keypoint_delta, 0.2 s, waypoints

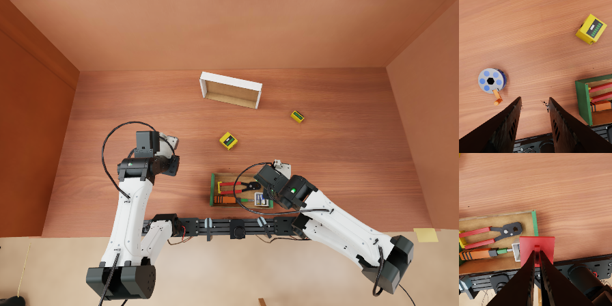R 166 767 97, 4 98 19, 99 -1 -16, 7. L -217 728 193, 7 94 33, 97 1 -24, 41. Camera 878, 0 95 30, 100 0 0

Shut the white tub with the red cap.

R474498479500501496486501501 L500500500496499501504500499
